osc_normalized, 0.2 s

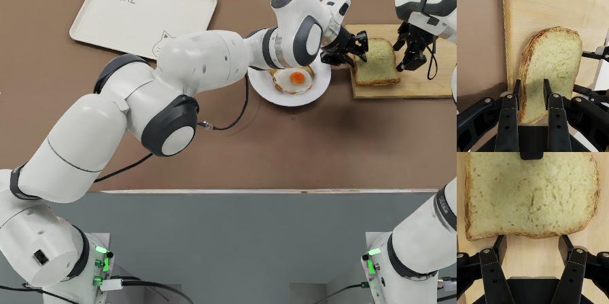R 511 -438 38, 2 20 -98, 100 0 2, 63. L 509 -331 36, 2 -67 -74, 5 -74 67, 31. Camera -211 16 1063, 40 1 -92, 0 -100 -1

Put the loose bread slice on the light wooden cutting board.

[0.002, -0.001, -0.005, -0.001, 0.004, -0.002, -0.44, 0.001, -0.002, -0.003, 0.000, 0.000, 0.000, 0.31]
